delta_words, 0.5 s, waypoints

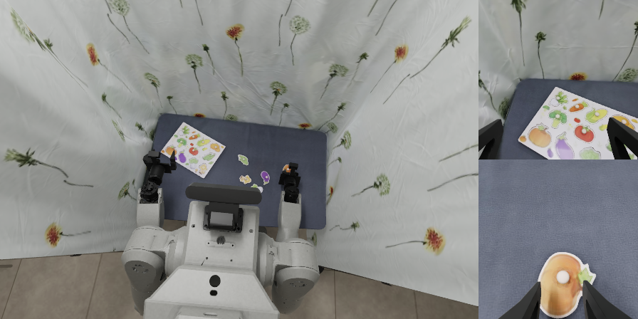R 290 1329 378, 12 65 75, 99 0 -16, 36. L -326 1090 397, 8 34 94, 100 0 -8, 89. Camera 1371, 2 95 32, 100 -2 0

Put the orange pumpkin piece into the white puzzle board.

R right 3 down 4 away 3 tipaway 0 close 1 L up 3 near 1 tipaway 0
